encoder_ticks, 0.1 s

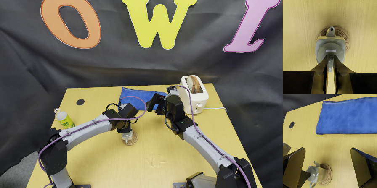R joints 22 73 52 3 0 33, 376 -131 231, 87 37 -32, 17 -84 -52, 87. L joints -48 105 83 -47 -19 -45, 294 33 103, 47 -3 -88, 1 -100 4, 8. Camera -105 -69 885, 65 1 -76, -1 -100 -2
2304,2883,2639,2080,2046,2422,87,1504,3241,2993,1514,1828,1534,8

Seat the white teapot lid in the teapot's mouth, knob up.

2304,2883,2639,2080,2046,2422,87,1504,3247,2993,1517,1827,1532,0
